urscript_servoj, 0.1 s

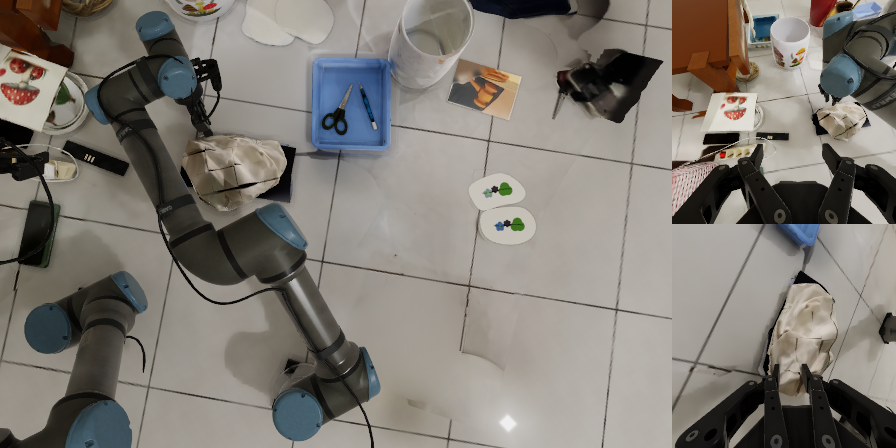R joints -43 -153 -23 -121 96 98, 586 157 121, -37 -28 -89, -71 -53 46, 36. L joints -45 -54 -111 -85 73 41, 372 372 421, 47 2 -88, 1 -100 -2, 87. Camera 346 -280 1342, 9 3 -100, 32 -95 0
servoj([-0.7571, -2.6635, -0.3961, -2.1112, 1.6686, 1.7173]) # right
rq_move(149) # right
servoj([-0.7818, -0.9411, -1.9333, -1.4756, 1.2680, 0.7211]) # left
rq_move(1) # left

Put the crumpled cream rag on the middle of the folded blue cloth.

servoj([-0.7534, -2.4066, -0.7406, -1.8636, 1.6461, 1.7299]) # right
rq_move(70) # right
rq_move(0) # left
